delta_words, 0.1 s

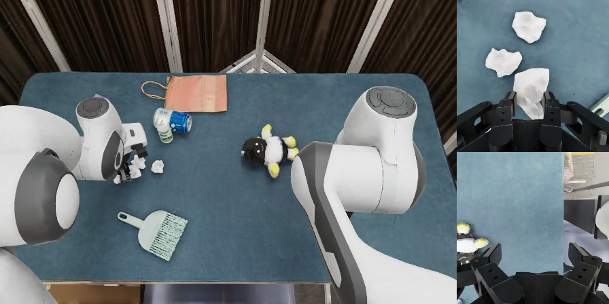R 231 775 303, 0 100 -4, -5 -4 -100, 85. L -291 1032 471, -1 100 -2, 36 -1 -93, 31. Camera 1079, 1 89 46, 100 -1 0

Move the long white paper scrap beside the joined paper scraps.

L left 66 up 31 near 4 tipaway 1 ccw 1 close 31
